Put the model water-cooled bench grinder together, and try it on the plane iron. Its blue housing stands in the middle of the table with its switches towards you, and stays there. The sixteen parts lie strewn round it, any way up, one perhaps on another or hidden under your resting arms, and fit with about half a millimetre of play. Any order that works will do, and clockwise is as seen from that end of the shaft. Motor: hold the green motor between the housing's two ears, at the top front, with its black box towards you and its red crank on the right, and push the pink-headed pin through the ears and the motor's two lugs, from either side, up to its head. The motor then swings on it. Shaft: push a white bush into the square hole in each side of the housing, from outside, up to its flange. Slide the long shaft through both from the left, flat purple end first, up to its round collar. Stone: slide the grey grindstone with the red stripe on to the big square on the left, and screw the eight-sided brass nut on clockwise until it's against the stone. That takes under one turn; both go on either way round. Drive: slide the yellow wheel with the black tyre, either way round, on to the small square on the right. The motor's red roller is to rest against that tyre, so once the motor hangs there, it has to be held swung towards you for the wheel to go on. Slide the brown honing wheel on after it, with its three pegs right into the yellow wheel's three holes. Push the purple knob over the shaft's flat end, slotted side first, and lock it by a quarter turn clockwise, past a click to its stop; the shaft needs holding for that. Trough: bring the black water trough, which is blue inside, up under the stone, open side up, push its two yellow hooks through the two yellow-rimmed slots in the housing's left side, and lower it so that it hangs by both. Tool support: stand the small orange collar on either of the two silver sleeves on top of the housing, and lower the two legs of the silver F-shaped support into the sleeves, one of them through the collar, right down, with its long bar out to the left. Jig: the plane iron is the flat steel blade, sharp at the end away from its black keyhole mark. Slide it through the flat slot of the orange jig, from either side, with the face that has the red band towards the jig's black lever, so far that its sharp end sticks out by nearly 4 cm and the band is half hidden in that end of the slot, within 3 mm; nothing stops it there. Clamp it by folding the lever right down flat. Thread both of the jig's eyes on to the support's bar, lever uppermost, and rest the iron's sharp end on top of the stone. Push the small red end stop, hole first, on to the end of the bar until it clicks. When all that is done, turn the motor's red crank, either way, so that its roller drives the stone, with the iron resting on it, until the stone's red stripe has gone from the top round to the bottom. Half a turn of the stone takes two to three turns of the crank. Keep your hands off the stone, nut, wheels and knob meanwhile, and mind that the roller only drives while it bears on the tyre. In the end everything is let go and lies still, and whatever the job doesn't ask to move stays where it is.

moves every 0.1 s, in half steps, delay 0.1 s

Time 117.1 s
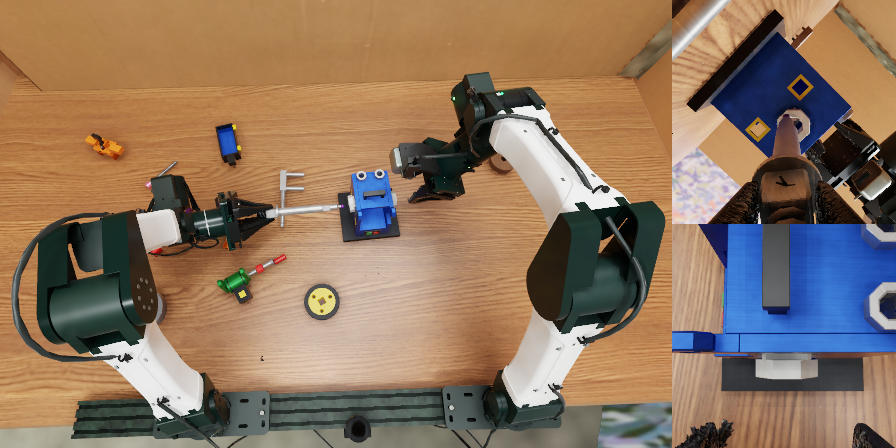C568 R535666332450587495490500599045 L469678325594520529494428569019

L503488499
L503488499
L503488499
L501488498
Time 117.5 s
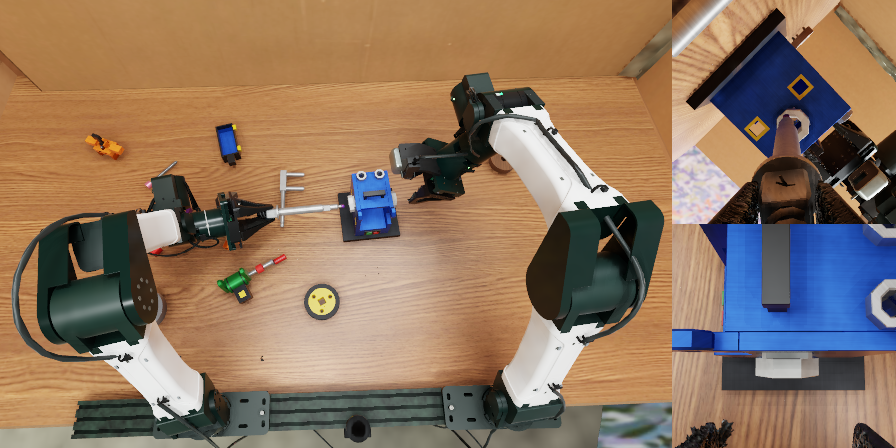C568 R535667332450587495490500600045 L469678325594520529493430571019

L501490498
L500496500
hold
hold
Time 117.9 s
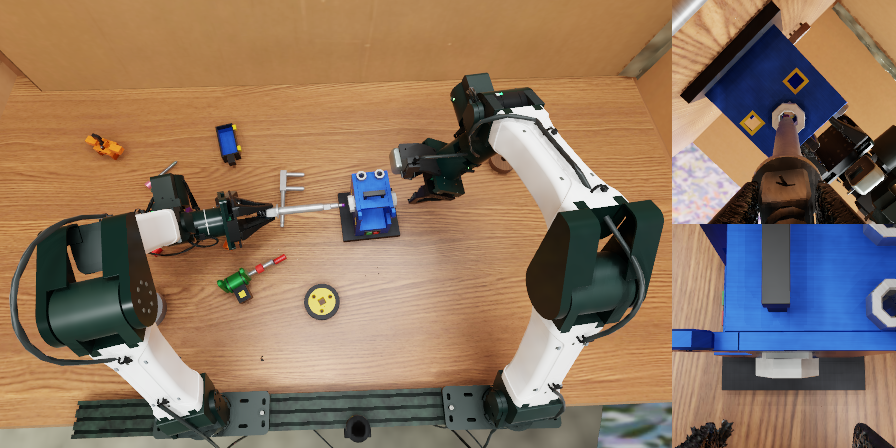C568 R535667332450587495490500600045 L469676325594519529493430571019

hold
R487516500
R480528497
R475540492
R479530487494500500500
R479526487494500500500
